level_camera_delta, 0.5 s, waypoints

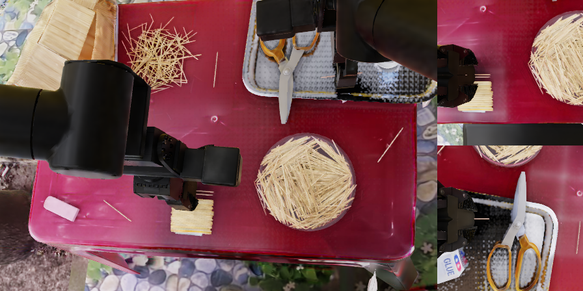R -32 857 369, -16 99 0, -1 0 100, 0. L -278 856 193, 1 100 0, -13 0 -99, 1. Camera 875, -25 93 28, 96 26 0

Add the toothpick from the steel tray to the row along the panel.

R500500500500500499500 L500500500500500500515
